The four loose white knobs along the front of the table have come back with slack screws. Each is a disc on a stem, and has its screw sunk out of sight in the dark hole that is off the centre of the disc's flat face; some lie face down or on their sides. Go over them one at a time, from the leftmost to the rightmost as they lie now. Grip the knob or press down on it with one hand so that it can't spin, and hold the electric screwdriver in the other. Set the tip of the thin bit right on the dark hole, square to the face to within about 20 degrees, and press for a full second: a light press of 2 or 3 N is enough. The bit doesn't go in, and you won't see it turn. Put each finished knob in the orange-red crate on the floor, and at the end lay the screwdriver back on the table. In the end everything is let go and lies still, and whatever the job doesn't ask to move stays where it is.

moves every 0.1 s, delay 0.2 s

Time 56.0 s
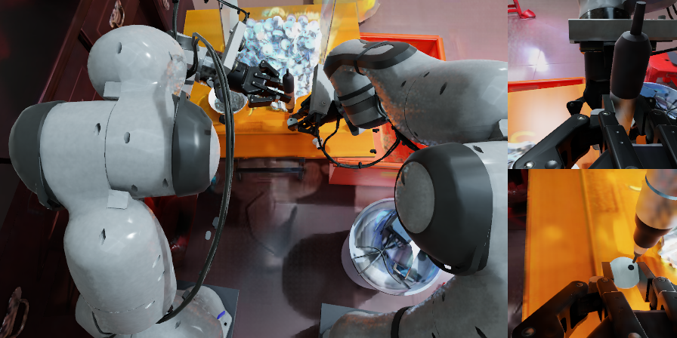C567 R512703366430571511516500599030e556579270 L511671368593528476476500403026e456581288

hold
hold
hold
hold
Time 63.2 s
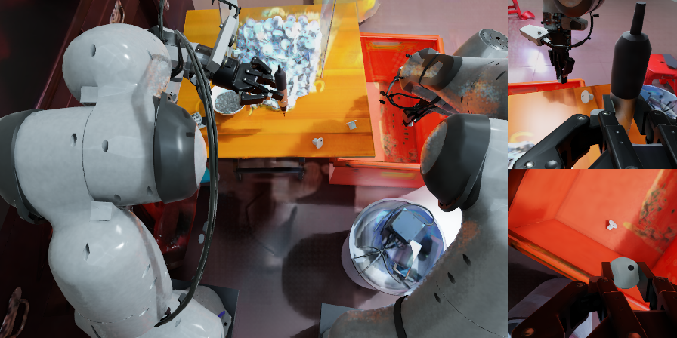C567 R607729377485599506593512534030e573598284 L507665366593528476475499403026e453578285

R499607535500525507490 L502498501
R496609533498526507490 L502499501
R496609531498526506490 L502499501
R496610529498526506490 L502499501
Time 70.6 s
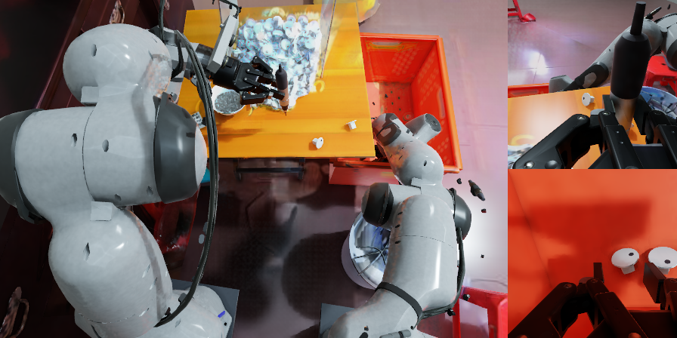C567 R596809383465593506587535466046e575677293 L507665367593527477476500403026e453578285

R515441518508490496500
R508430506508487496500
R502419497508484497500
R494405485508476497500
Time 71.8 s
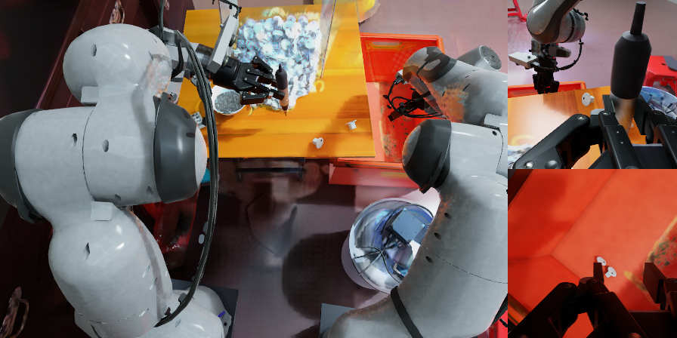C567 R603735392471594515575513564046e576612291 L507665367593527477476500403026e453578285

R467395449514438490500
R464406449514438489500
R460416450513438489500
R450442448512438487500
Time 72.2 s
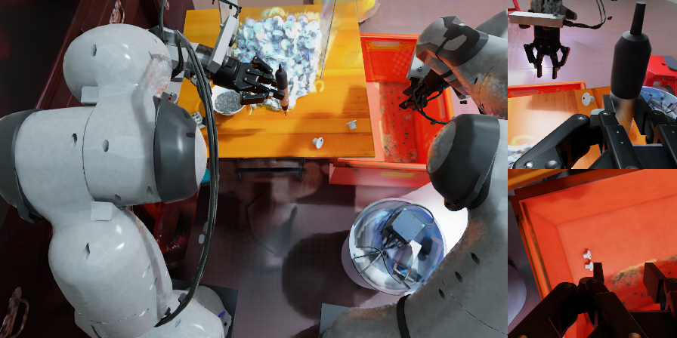C567 R597704386472595514524493597046e572591278 L507665367593527477476500403026e453578285

R442462448511438486500
R434481446509438485500
R431492447509438485500
R432496449509437485500
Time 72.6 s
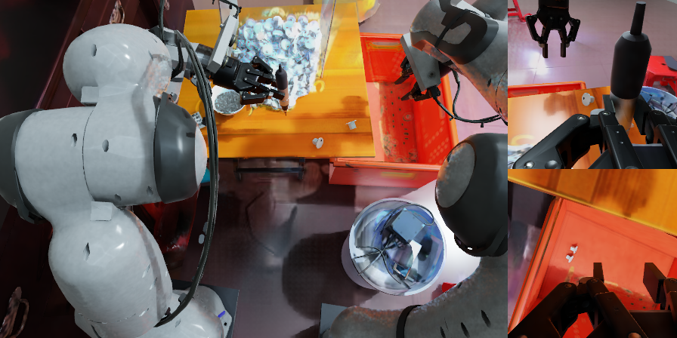C567 R582688377476597509461481590046e565578266 L507665367593527477476500403026e453578285

R433496450509437484500
R436495451508437485500
R437494452508437485500
R439493453506436486500
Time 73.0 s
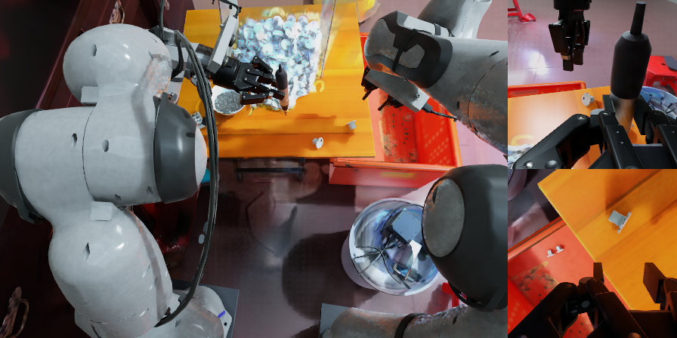C567 R561686367483598503413483546046e557572257 L507665367593527477476500403026e453578285

R440494454505436487500
R446497457504436488500
R452501459503436489500
R468510466503442492500
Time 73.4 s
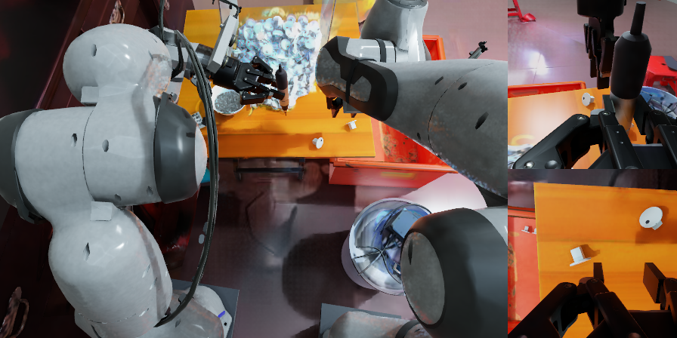C567 R540684358492600500402492483046e550569250 L507665367593527477476500403026e453578285

R482518473502448494500
R496522480502459496500
R502522486503467497500
R503519490503479497500
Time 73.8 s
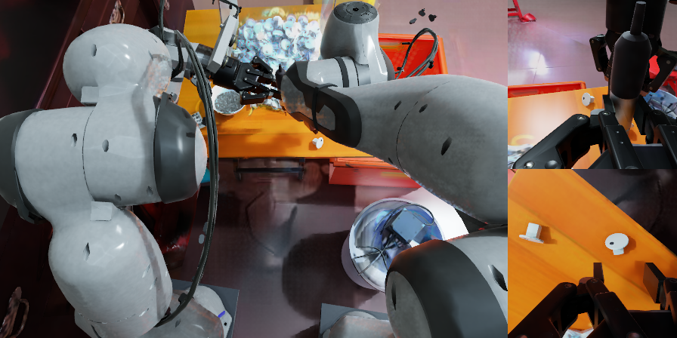C567 R531687352498600498424497435046e547568247 L507665367593527477476500403026e453578285

R502515492503487498500
R501511493503493498500
R501508493503495498500
R501506493503496498500
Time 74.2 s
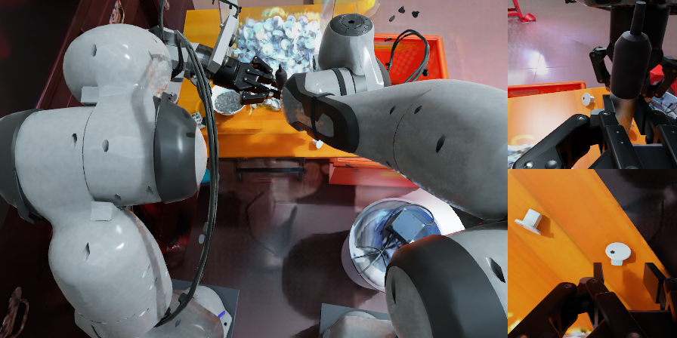C567 R531691351498600498435497424046e547568248 L507665367593527477476500403026e453578285

R501505493503497498500
R501505493502497498500
R501505493502497498500
R501505493502497498500
R501505493502497498500
R501504493502497498500
R500504493502498499500
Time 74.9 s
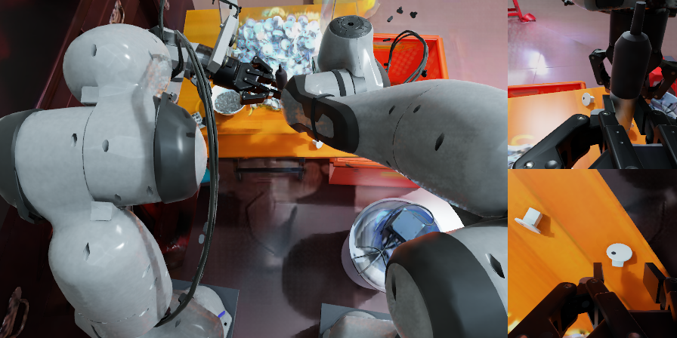C567 R532691351499600498436498423046e547568249 L507665367593527477476500403026e453578285

R499503494502498499500
R499502494502498499500
R499502495502498499500
R499502495502498499500
R499502495502498499500
R499502495502498499500
R499502495502498499500
R500501494
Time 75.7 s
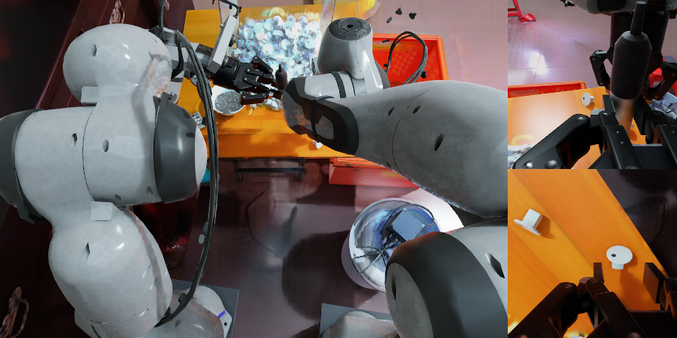C567 R532692351499600498437498423046e547568249 L507665367593527477476500403026e453578285

R500499495
R501497496
R501496497
R501496498
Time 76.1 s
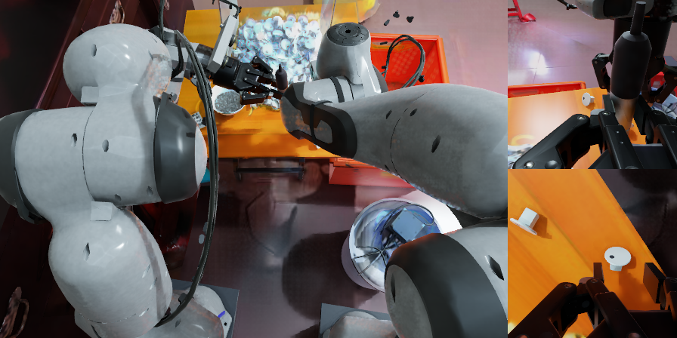C567 R531693350499600499438499422046e547568248 L507665367593527477476500403026e453578285

R501497498
R501497498
R501498498
R501498498
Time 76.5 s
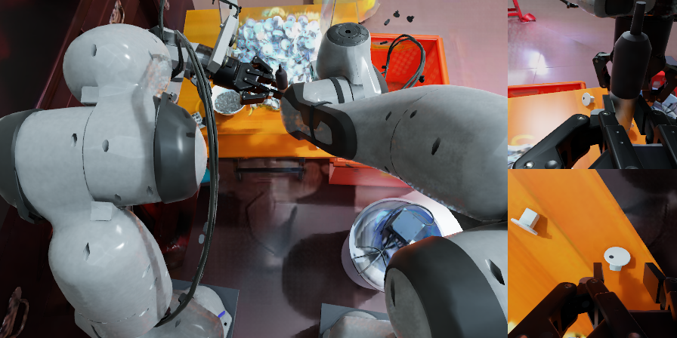C567 R531693350500600499438499422046e547568248 L507665367593527477476500403026e453578285

R501498498
R501498499
R501498499
R501498499
R501498499
R501498499
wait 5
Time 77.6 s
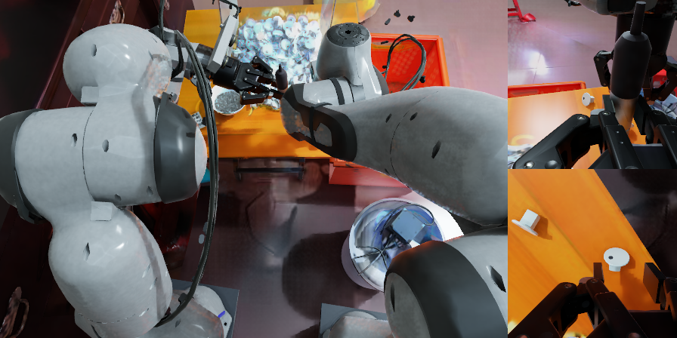C567 R532692349500600500438500422046e547568247 L507665367593527477476500403026e453578285

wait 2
R500507500500501500500
R501514500500502500500
R501522500
R501529501500503500500
R501530503500504500500
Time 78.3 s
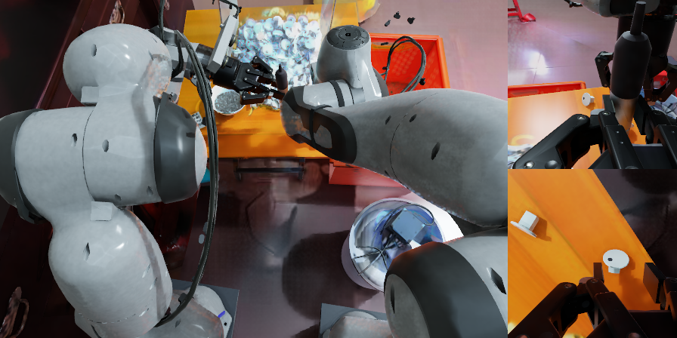C567 R532694348500600500438500421046e547568248 L507665367593527477476500403026e453578285

R501530504499504501500
R501524504499504501500
R500520505499503500500
R500514505500503500500
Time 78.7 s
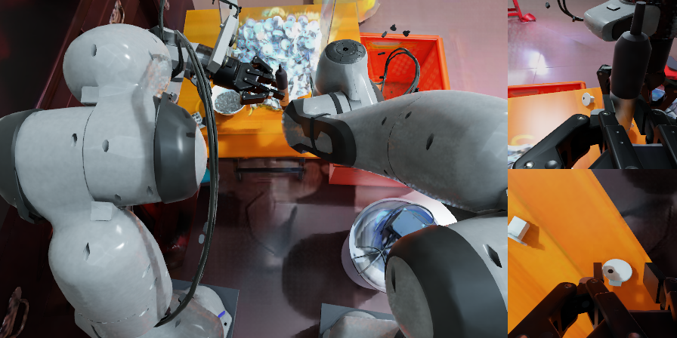C567 R532701348500600500438500422046e548569251 L507665367593527477476500403026e453578285

R500510504500503500500
R500507504500503500500
R500505503500503500500
R501505503499504500460
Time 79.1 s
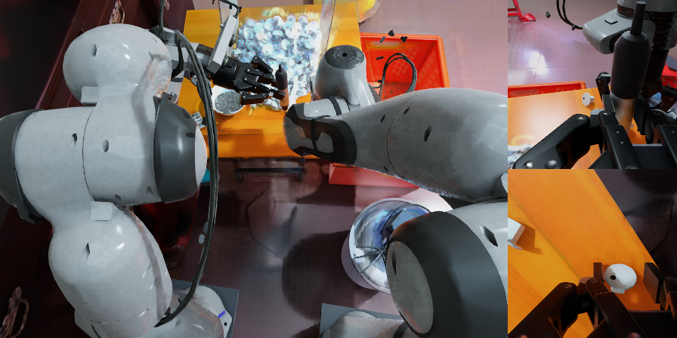C567 R532704348500600501438500422046e548570253 L507665367593527477476500403026e453578285

R501505503499504500460
R501505503499503500460
R500505503499503500467
R500505503499503500471
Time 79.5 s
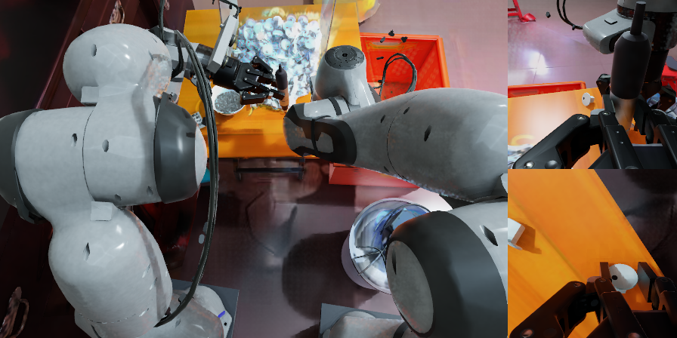C567 R532704348500600501438500422030e548570253 L507665367593527477476500403026e453578285

R500505503499503500471
R500505503499503500471
R500505503499503500490
R500505503
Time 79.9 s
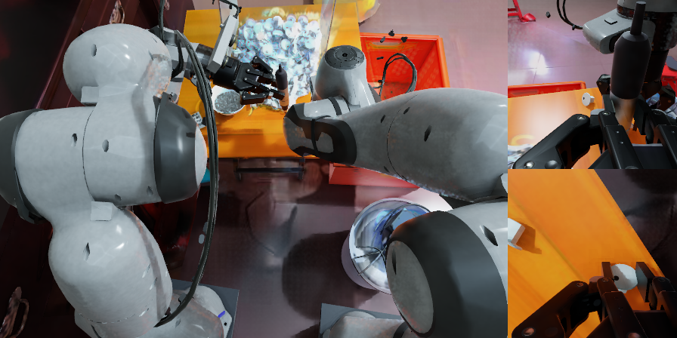C567 R532704348500600501437500422030e548570253 L507665367593527477476500403026e453578285

R500505503
R500505503
R500493503497504501490
R500481502495508502490
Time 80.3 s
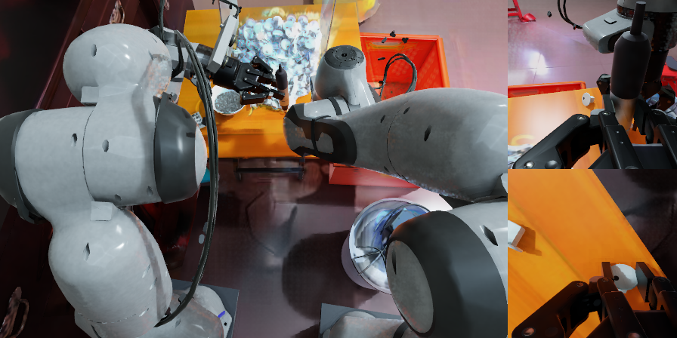C567 R532704349500600501436501423030e549570253 L507665367593527477476500403026e453578285

R500469502490517504490
R498458503486525507490
R498463505483531509490
R498471507481534511490
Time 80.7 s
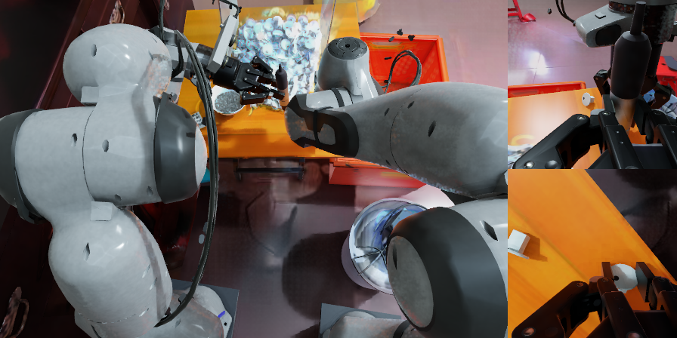C567 R533700349498600494426495433030e549570254 L507665367593527477476500403026e453578285

R498482508480536512490
R497490509479537513490
R496492511479537513490
R495491512479537513490
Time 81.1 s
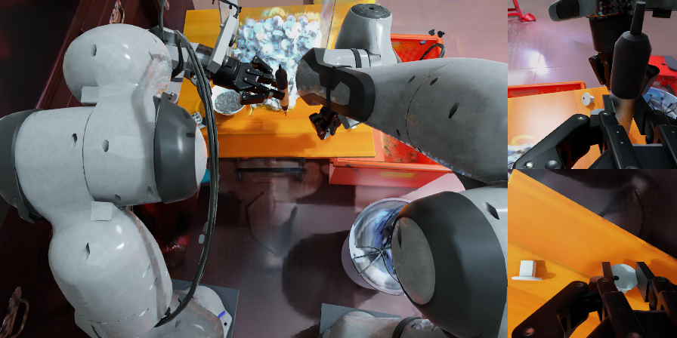C567 R535694351485597480408479467030e552572259 L507665367593527477476500403026e453578285

R494488512479537514490
R493486512479537514490
R493484512479537514490
R493483513480536514490
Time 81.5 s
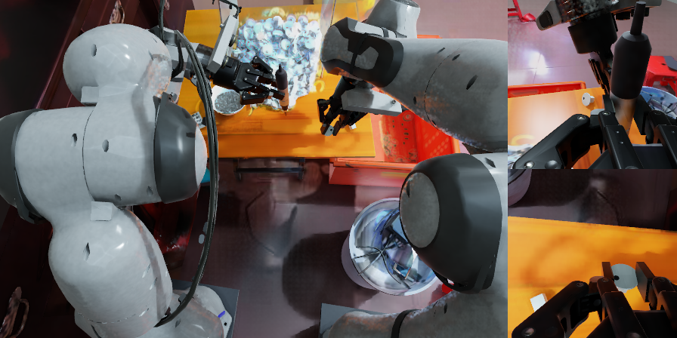C567 R537695353466589471406468510030e557577267 L507665367593527477476500403026e453578285

R493482513480536514490 L504496499
R493481512480536514490 L509493498
R492480510480537514490 L520482495500500498490
R492480509481537514490 L531473493499500497490
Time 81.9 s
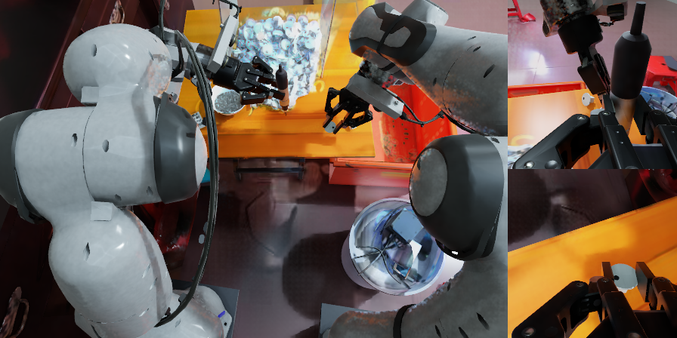C567 R538694357446579472422465551030e562581271 L508665366593527476475500403026e453578284

R492480507481537514490 L541464491499499496490
R491480505481537514490 L547459489499498495490
R491480502481537514490 L548460489499498495490
R492481501481537513490 L546462488499498495490
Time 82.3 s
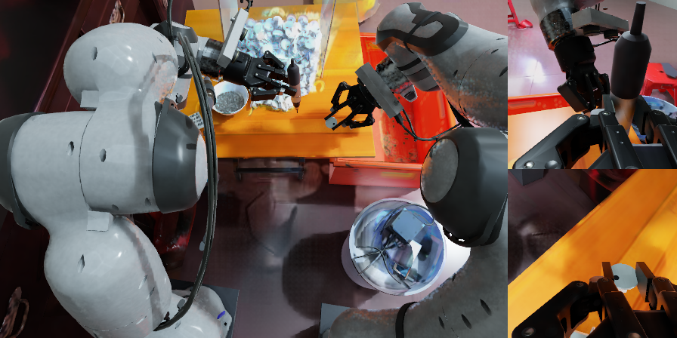C567 R538694360429568482452472583030e566583273 L518656364594524475474500404026e454576281

R493482501482536512490 L537478491499498496490
R494482501483536510490 L529492493499497497490
R494481500487531508490 L518505497498497498490
R494479499489527507490 L511513499498497499490
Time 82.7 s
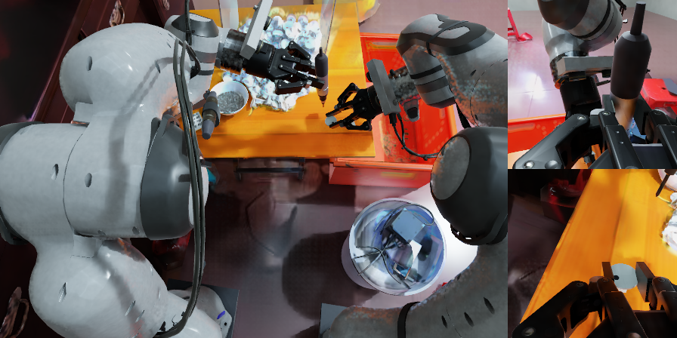C567 R538694362418557497488488599030e568583271 L531648361594520474473502404026e455573276

R494479498493520505490 L506513501
R494479497496515504490 L504511504
R495480497498510503490 L504508505
R495481498500508502490 L505506506
